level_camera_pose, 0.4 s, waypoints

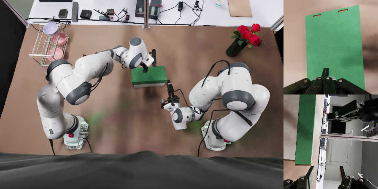R 188 1067 456, -19 4 98, -10 -99 2, 52. L 28 1077 579, 21 98 0, 1 0 -100, 0. Camera 1219, -1 95 32, 100 1 0
R547767364481504598490401502052 L507769395521598500501500400000

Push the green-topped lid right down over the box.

R548771363485511598492401509060 L507770395520598500501500400000
